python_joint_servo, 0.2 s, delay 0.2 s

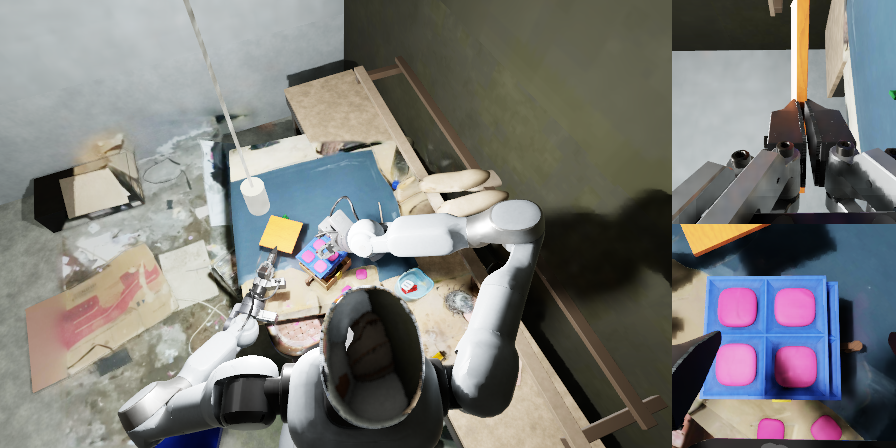R joints 35 63 -83 107 118 -28 37, 488 71 224, 41 36 -84, 72 -69 5, 98. L joints 68 -36 10 -94 45 9 -38, 498 251 158, 95 -32 5, 4 -2 -100, 6. Camera -86 40 1342, 50 0 -87, -3 -100 -2
right.servo_j([0.610, 1.107, -1.448, 1.875, 2.061, -0.495, 0.642])
right.gripper.move(0.098)
left.servo_j([1.190, -0.631, 0.167, -1.635, 0.789, 0.163, -0.667])
left.gripper.move(0.006)

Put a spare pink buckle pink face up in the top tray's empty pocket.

right.servo_j([0.610, 1.108, -1.453, 1.878, 2.060, -0.493, 0.645])
left.servo_j([1.193, -0.618, 0.177, -1.639, 0.805, 0.130, -0.679])
left.gripper.move(0.000)
